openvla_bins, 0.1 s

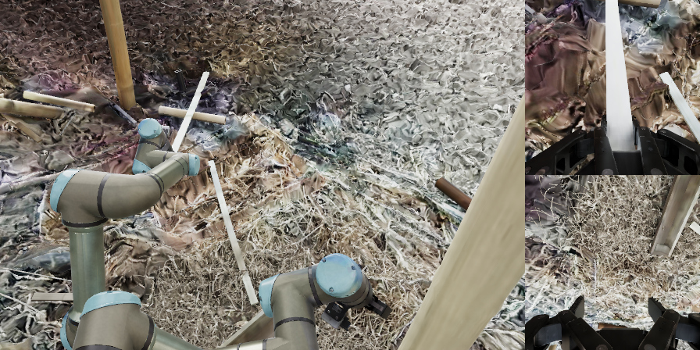R 239 292 1058, 34 37 86, -75 -45 49, 88. L -374 -51 1809, 5 34 94, 100 7 -7, 33. Camera 1352, 0 -73 -69

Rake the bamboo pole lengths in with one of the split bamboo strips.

128 128 128 128 128 128 255 125 146 114 124 128 128 1
